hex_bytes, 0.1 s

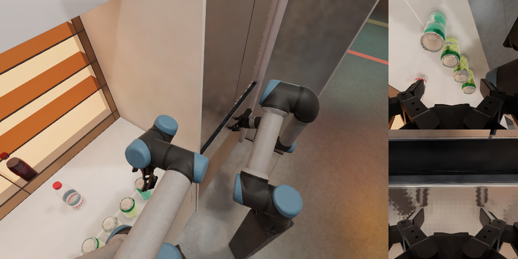R 254 1156 941, -68 58 46, 56 0 83, 85. L -211 791 362, -43 86 -26, 51 0 -86, 85. Camera 1313, 0 79 61, 100 0 0

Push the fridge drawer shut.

8097FA809800800800000800800800800800800000
